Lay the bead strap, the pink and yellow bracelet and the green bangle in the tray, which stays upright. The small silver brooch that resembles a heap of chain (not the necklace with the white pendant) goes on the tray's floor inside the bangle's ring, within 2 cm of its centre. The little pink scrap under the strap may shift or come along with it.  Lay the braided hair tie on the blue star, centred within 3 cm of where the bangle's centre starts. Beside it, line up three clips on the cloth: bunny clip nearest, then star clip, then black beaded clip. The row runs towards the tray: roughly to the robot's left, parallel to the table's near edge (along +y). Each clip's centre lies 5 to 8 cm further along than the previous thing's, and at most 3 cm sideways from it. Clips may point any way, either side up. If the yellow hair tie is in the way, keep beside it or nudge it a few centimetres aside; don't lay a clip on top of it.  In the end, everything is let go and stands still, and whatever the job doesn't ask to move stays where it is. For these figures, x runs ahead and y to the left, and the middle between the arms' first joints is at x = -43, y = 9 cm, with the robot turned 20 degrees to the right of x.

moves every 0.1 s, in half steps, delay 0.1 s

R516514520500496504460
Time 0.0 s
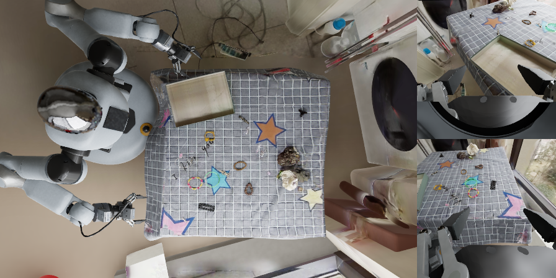C593 R456953171583556497495502400099e316911219 L507959326568559456445500416099e367911373

R531530537498492507460
R558544568497480514460
R571558584496472523460e547530355
R583560594495466526467e577464239
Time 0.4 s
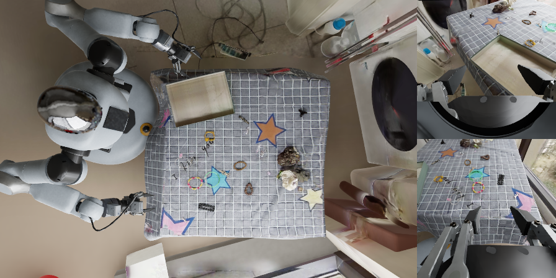C593 R463961179577564502503499400051e322913205 L507959326568559456445500416099e367911373

R581568599494464530481
R571580601492462535493e713414219
R570580593490464534500e755430299
R561570575491472527500e730452375
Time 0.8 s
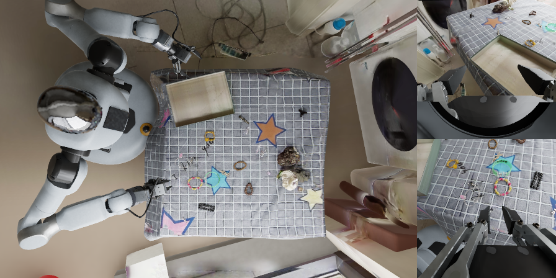C593 R480973199562576517526500403025e349903156 L507959326568559456445500416099e367911373

R555570560489476526500e722452408
R543560535487482522500e680458439
R533552519487488516500e639466461
R520532501488494509500e582476479
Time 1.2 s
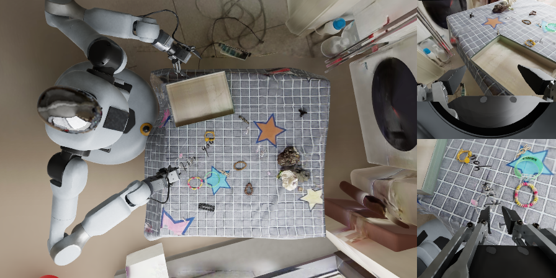C593 R489981212551583522537502407025e377900142 L507959326568559456445500416099e367911373

R505514496495496504500
R499504498
hold
hold
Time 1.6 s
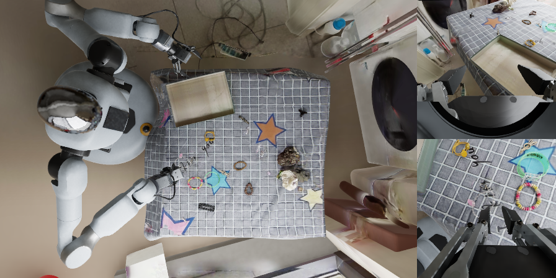C593 R491984212548585521539500408025e386898140 L507959326568559456445500416099e367911373

hold
R510520505
R521540511
R523546510
R518542508e536508503
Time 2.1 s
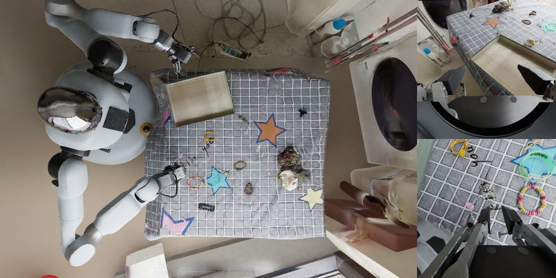C593 R494988213549585521540500408025e389900141 L507959326568559456445500416099e367911373

R514532503e533494498
R510522498
R506516500
R507510502
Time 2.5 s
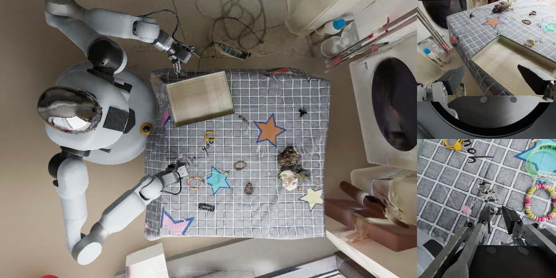C593 R496994214548585521539500408025e395901142 L507959326568559456445500416099e367911373

R504508500500502500486e521482494
R502506499500502500486e522476491
R499504496497500499481
R499502496500500500487
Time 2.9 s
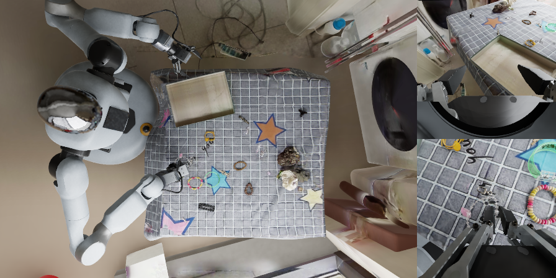C593 R497995215549585521539500408010e398900141 L507959326568559456445500416099e367911373

R499502496500500500493
R499502496500500500493
R499502496500500500493
R499488496
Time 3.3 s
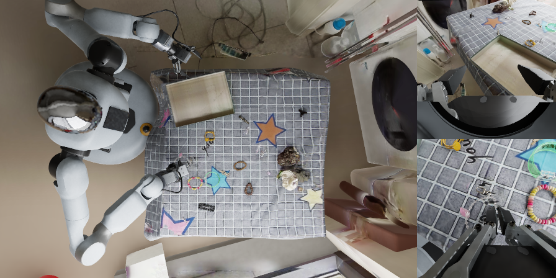C593 R497995215549585521539500408008e398899141 L507959326568559456445500416099e367911373

R499478496
R502462499
R504454500e506468489
R506468500e510474492
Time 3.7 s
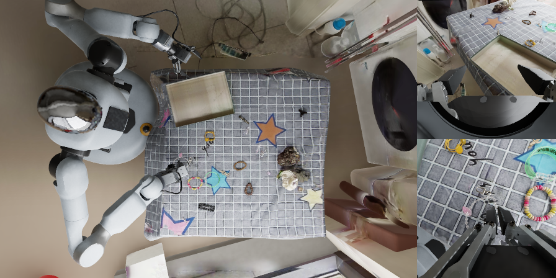C593 R496991214548585521539501408008e397897140 L507959326568559456445500416099e367911373

R502488499
hold
hold
hold
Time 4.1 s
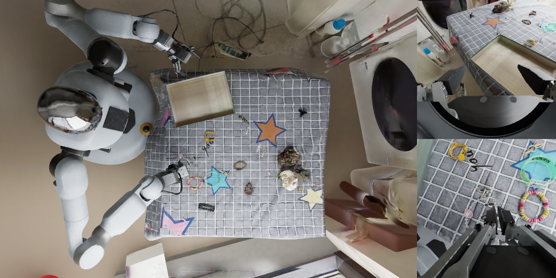C593 R497988215549585521539500408008e398894139 L507959326568559456445500416099e367911373

R500476511
R498454522
R501428558499496498493
R499416582e551494504
R499420614503492497493e577506515
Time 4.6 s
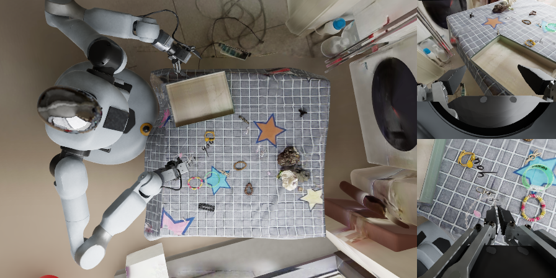C593 R496979221548586520539500408008e402895140 L507959326568559456445500416099e367911373

R495436622501490497493
R491458632502490499493
R494466635501490497494
R492484636501490497493e617534571
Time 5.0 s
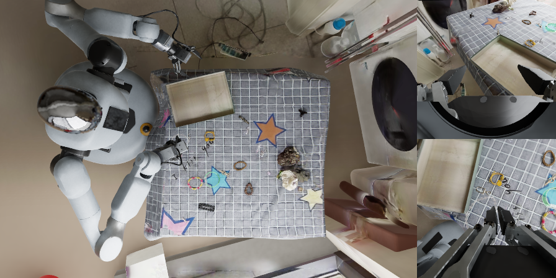C593 R495968246547585522543500410008e420900147 L507959326568559456445500416099e367911373

R491498638502490499493e617528581
R492520630498490501493
R493530627500492500493
R492556619501494502493
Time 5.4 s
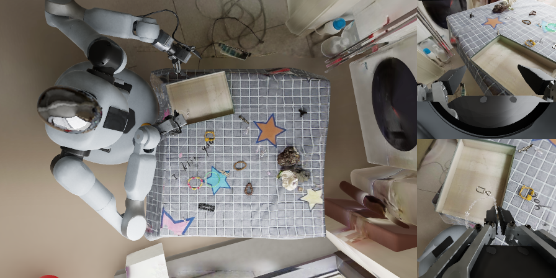C593 R493968274547585526549500413008e442908164 L507959326568559456445500416099e367911373

R493572610501494502493e559528597
R492584580e546512575
R497584553
R499572526
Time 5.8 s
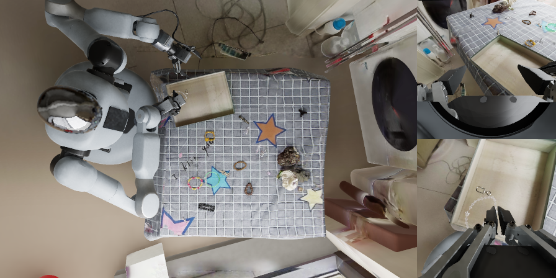C593 R492983295546584528552500415008e452915182 L507959326568559456445500416099e367911373

R497556514
R500538506e507500512
R498530505e508496510
R503520501
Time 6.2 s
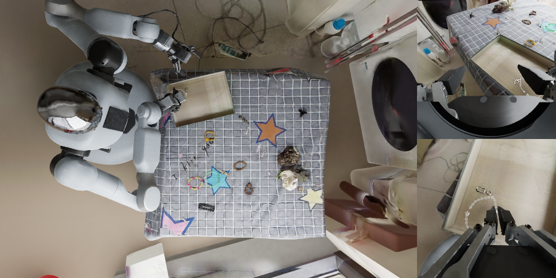C593 R491991297545585528552501415008e453917186 L507959326568559456445500416099e367911373

R502514499
R501508502500500500514
R499504503500500500512
R499500503500500500509
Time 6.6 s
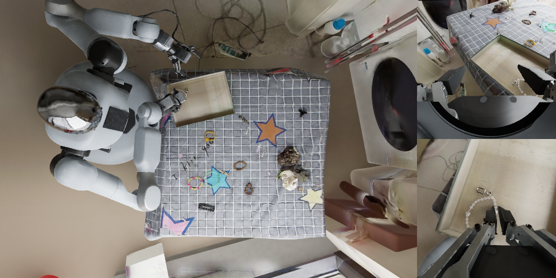C593 R492993297545585528552500415013e453917186 L507959326568559456445500416099e367911373

hold
hold
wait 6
R501476487500500500508
R502452471500500500508
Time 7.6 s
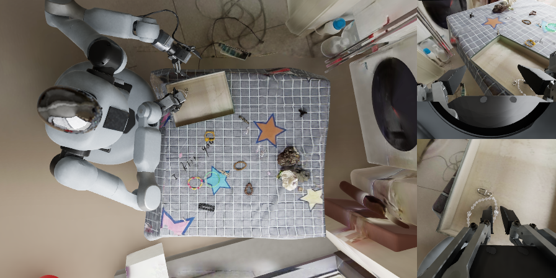C593 R491993297545585528552500415019e453916185 L507959326568559456445500416099e367911373

R509440430501498497505
R509442396
R510454370
R507460369502498499500e439408380
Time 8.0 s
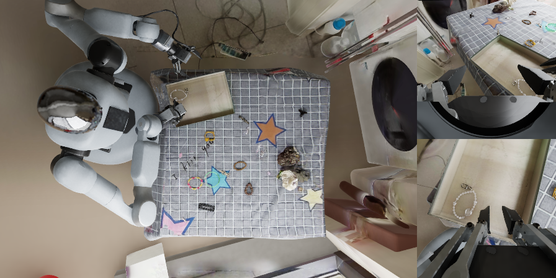C593 R492984280545585528553500415025e448907170 L507959326568559456445500416099e367911373

R508474360500498500500e425404388
R507482358499496498500
R504490355
R506494354498498501500
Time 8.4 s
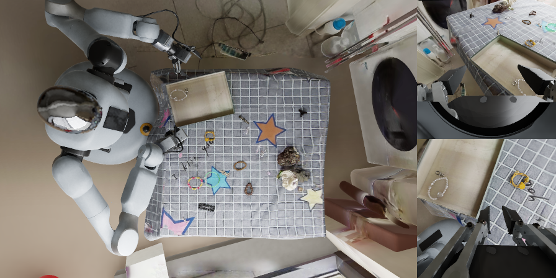C593 R494979252544585530555501417025e431890148 L507959326568559456445500416099e367911373

R508500353
R511504350
R508512349498500501500
R508516349
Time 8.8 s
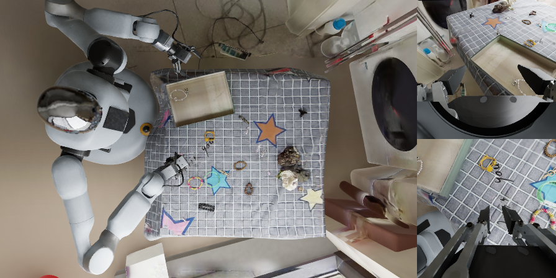C593 R495979223543585531557501418025e409878137 L507959326568559456445500416099e367911373

R509520372
R509522400
R505518436
R504516454
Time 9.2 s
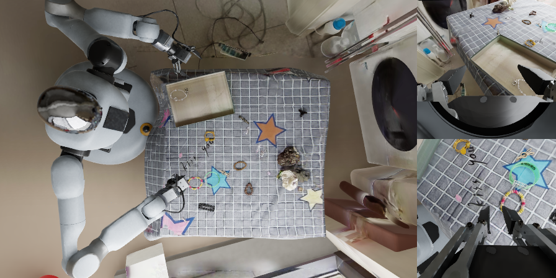C593 R496982201543585531557501418025e398873135 L507959326568559456445500416099e367911373

R502508478
R500502489
hold
hold
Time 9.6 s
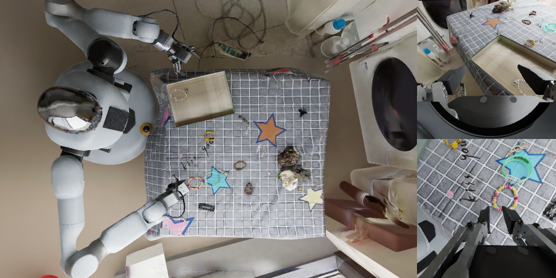C593 R497984197543585530557500418025e398874135 L507959326568559456445500416099e367911373

hold
R508518505
R520538512
R518546514
R516540509
R513530506
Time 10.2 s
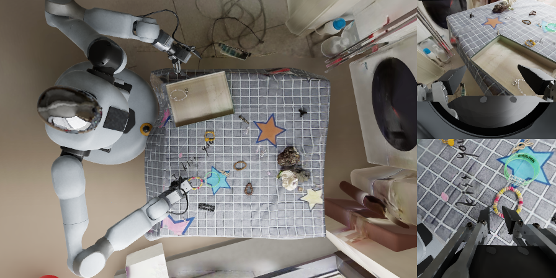C593 R500990199543585530557500418025e403876136 L507959326568559456445500416099e367911373

R510522505
R508516503
R505512502
R502506499500500500475
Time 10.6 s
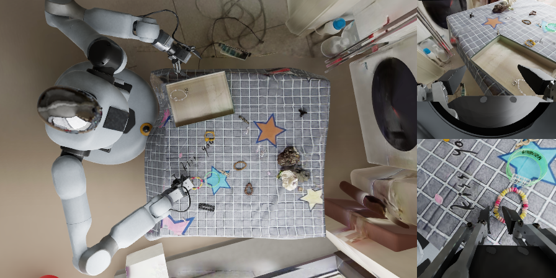C593 R502994200543585530557500418025e407878136 L507959326568559456445500416099e367911373

R502502499500500500475
R500502500500500500486
R500502500500500500491
R500502500500500500491
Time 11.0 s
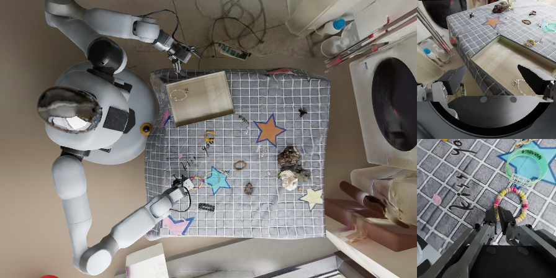C593 R502995200543585530557500418010e407878136 L507959326568559456445500416099e367911373

R500502500500500500491
R500490500
R498478501
R501462502
R503452503
R505466502
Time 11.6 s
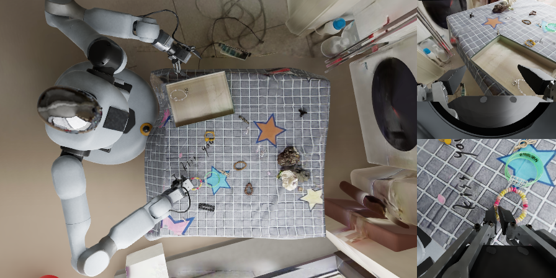C593 R502990200543585530557500418010e406877136 L507959326568559456445500416099e367911373

R503486503
R499496503
hold
hold
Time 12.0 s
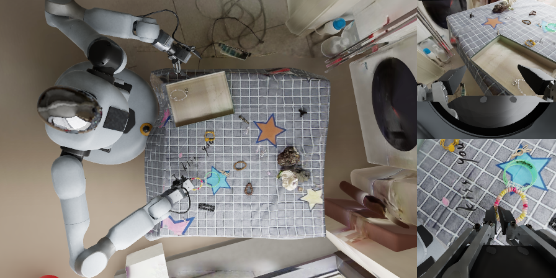C593 R502988200543585530557500418010e405875136 L507959326568559456445500416099e367911373

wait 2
R504490526
R506480549
R510466588
R512458609
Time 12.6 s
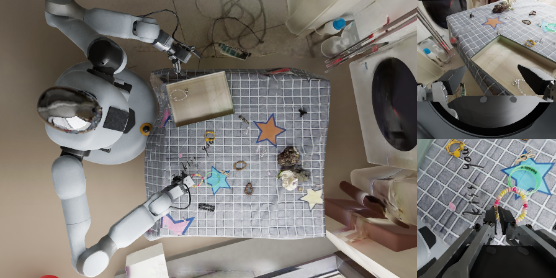C593 R503985206543585529556500417010e408876136 L507959326568559456445500416099e367911373

R512454631
R511456633
R509460636
R511462635
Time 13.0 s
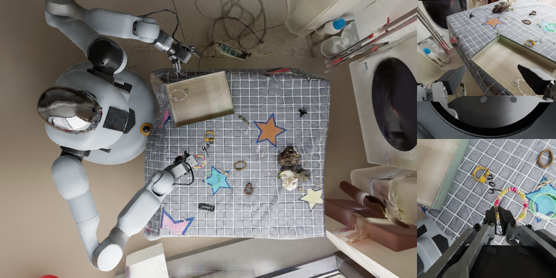C593 R505977231543585529556500417010e422879141 L507959326568559456445500416099e367911373

R511468635e608512559
R512474637e611508571
R512488632
R514498632
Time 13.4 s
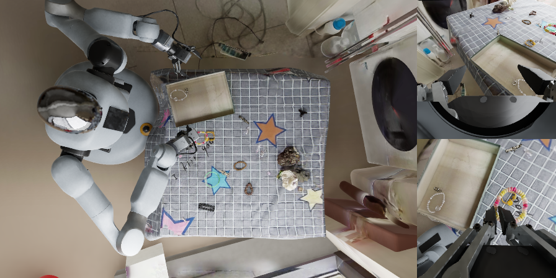C593 R507971262543585530557500418010e446885157 L507959326568559456445500416099e367911373

R515524627
R515544623e578536607
R510570586e553534587
R508582555
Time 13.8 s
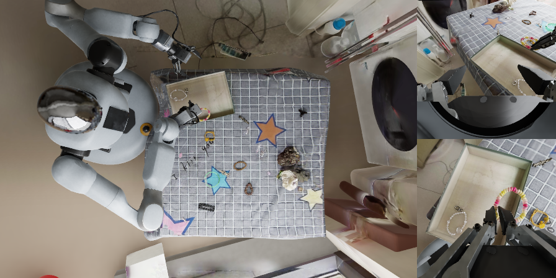C593 R510976285544584531557501418010e460891174 L507959326568559456445500416099e367911373

R504578522
R501560513
R503542501
R499530503
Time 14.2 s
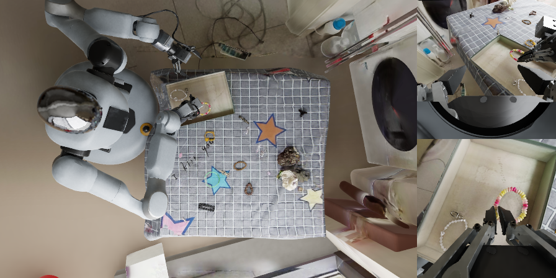C593 R510989290544585530557500418010e462898182 L507959326568559456445500416099e367911373

R500522500
R500518500
R500512500500498500514
R501504502500498500512
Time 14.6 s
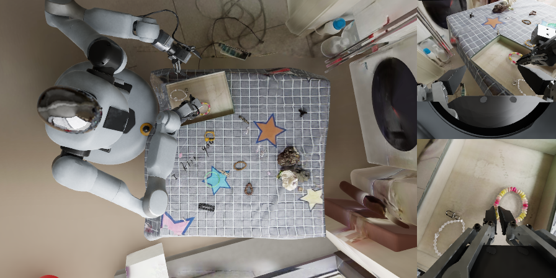C593 R510993291543585531557500418010e462900183 L507959326568559456445500416099e367911373

R502502499498500501509
hold
hold
hold
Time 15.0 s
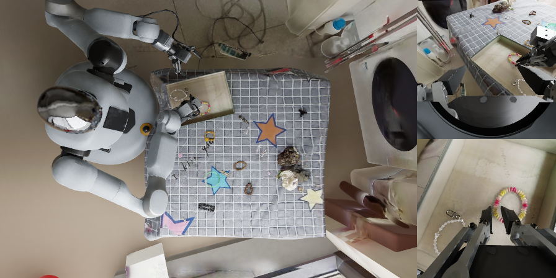C593 R510993291543585530557500418020e462899182 L507959326568559456445500416099e367911373

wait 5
R500474489500500500505
R500448478500500500505
R510432438502502499500
R512436403500504500500
R516454374497506503500
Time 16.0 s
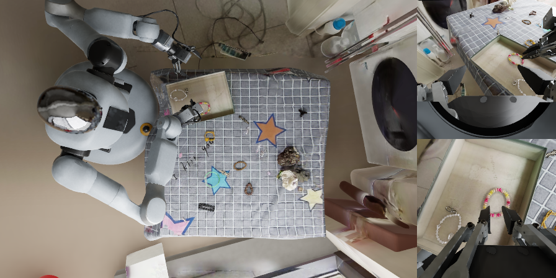C593 R512984281543586529556500417025e460893175 L507959326568559456445500416099e367911373

R511470372500506504500
R515486361498508505500
R513496360496508506500e439440431
R514504359496508506500e441442441
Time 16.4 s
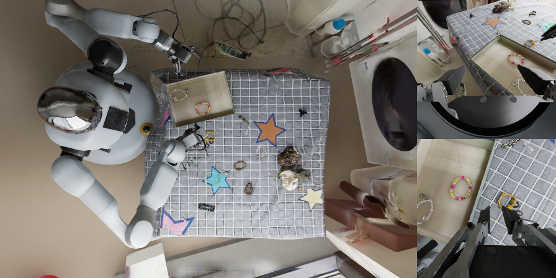C593 R515979253541588526552501415025e448882157 L507959326568559456445500416099e367911373

R517508354495508504500
R516516352496510506500
R515518355496510506500
R515518378497508503500
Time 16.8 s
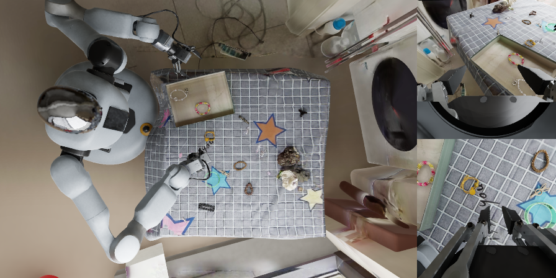C593 R518981225539590522548501412025e436873147 L507959326568559456445500416099e367911373

R511516401497506503500e478468487
R505514434e496464495
R505508453
R500506477
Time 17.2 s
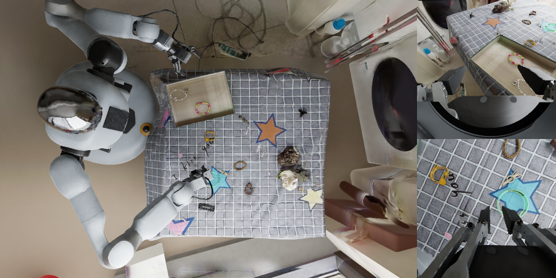C593 R520984207538591519545500411025e431868144 L507959326568559456445500416099e367911373

R499502492
hold
hold
R508520503
R516540507
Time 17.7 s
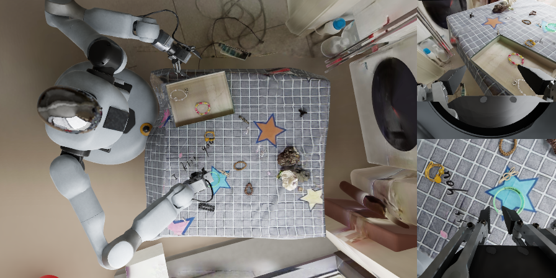C593 R521984206538591519545500411025e432868144 L507959326568559456445500416099e367911373

R514546508
R510540505e534502521
R510528503e531492518
R506522500
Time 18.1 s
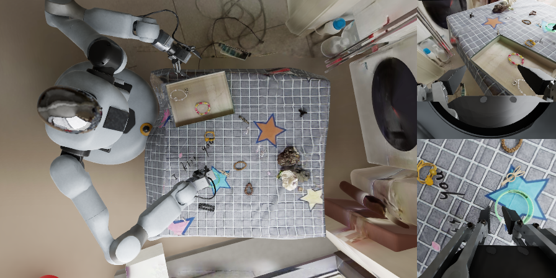C593 R524992208538591519545500411025e437870147 L507959326568559456445500416099e367911373

R506516500
R501514502
R498508501501502502476e511492506
R498504501501500502476e508490505
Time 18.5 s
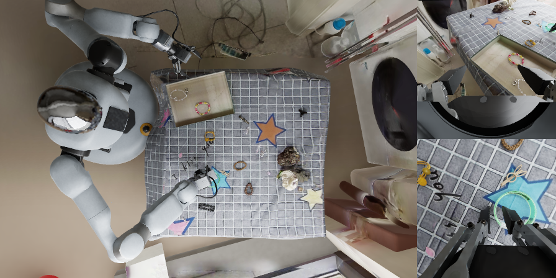C593 R525994208538591519544500410020e440870149 L507959326568559456445500416099e367911373

R502500499500498500486
hold
hold
hold
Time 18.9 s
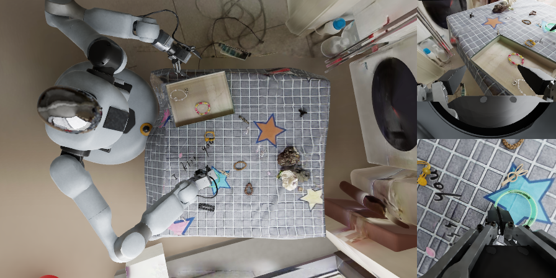C593 R525994208537591519545500411004e441869150 L507959326568559456445500416099e367911373

R497490499
R497478499
R500464500
R501456502e497462499
R501470504e501470502
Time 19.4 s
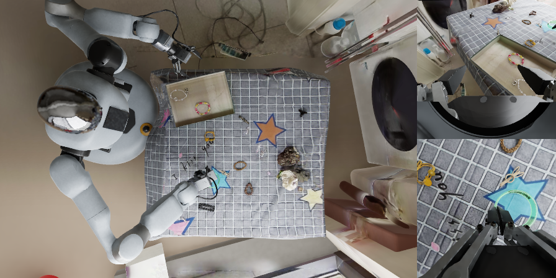C593 R524990207537591519545501411004e440866149 L507959326568559456445500416099e367911373

R499492503
R493504505
R497500503
hold
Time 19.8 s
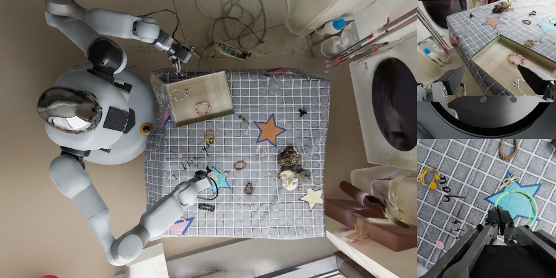C593 R525987207537591519545500411004e440863149 L507959326568559456445500416099e367911373

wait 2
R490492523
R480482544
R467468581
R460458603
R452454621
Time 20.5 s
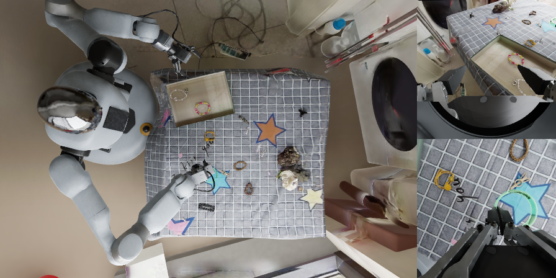C593 R519982220537591518543500410004e442862151 L507959326568559456445500416099e367911373

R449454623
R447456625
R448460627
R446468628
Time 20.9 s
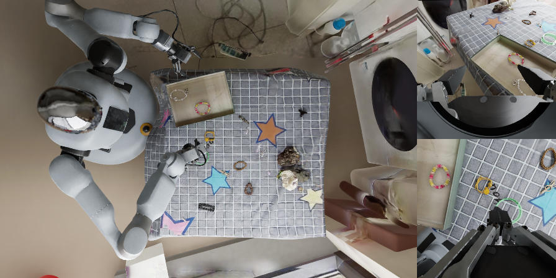C593 R510975241537591518543500410000e448862156 L507959326568559456445500416099e367911373

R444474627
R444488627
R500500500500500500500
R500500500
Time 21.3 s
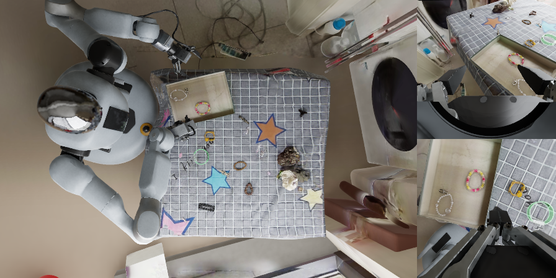C593 R500971262536591521546502411000e460864167 L507959326568559456445500416099e367911373

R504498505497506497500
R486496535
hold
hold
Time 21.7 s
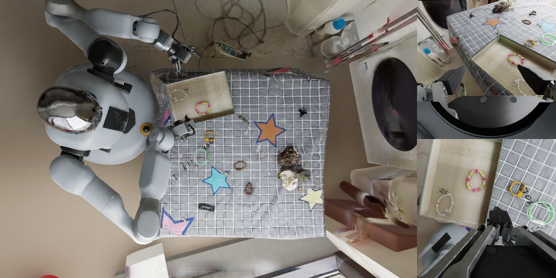C593 R501971263538591518544500410000e459864167 L507959326568559456445500416099e367911373

hold
R505514474500502500525
R510526449500502500525
R512544410501504502519
R518550386501504502505
R516548391e435520442
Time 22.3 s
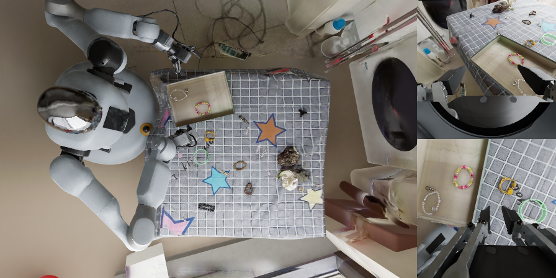C593 R504976250539590519544500410024e453865160 L507959326568559456445500416099e367911373

R512538414e447520456
R507526446501504502500
R506518461
R502512482
